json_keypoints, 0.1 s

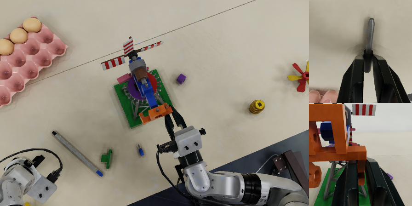R 305 -39 133, 100 6 1, 6 -100 1, 8. L 315 333 14, 29 17 -94, -51 86 0, 10. Camera 141 53 829, 26 -9 -96, -33 -94 0
{"right": {"points": [184.8, -45.6, 131.5, 303.8, -24.9, 133.2, 305.4, -52.7, 133.4]}, "left": {"points": [281.2, 312.4, 127.5, 307.9, 345.9, 14.4, 323.0, 320.0, 14.3]}}

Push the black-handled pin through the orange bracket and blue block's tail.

{"right": {"points": [184.8, -45.6, 131.6, 304.0, -28.8, 133.5, 305.2, -48.7, 133.6]}, "left": {"points": [281.1, 312.6, 126.9, 309.6, 341.7, 13.6, 319.6, 324.4, 13.4]}}
